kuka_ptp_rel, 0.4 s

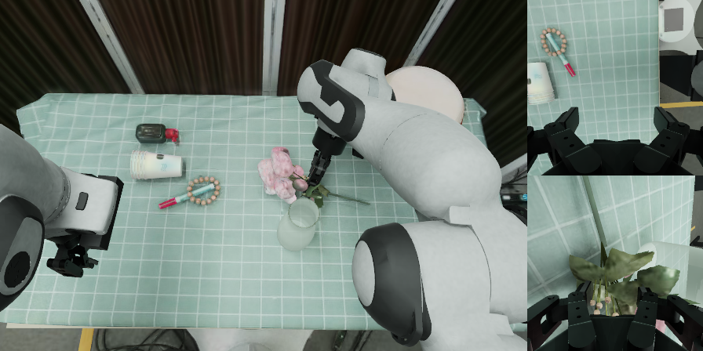R joints 3 47 3 -87 16 95 59, 529 -121 43, -63 24 -74, -73 17 67, 47. L joints 0 -40 0 -154 -1 113 46, 327 248 295, -3 -1 -100, -100 1 3, 85. Camera 227 -22 896, 35 2 -94, 8 -100 1

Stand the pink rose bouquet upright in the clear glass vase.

R: PTP_REL {A1 -0.01, A2 0.32, A3 -0.01, A4 0.65, A5 -0.03, A6 -0.30, A7 0.06}
R: GRIP(46.0)
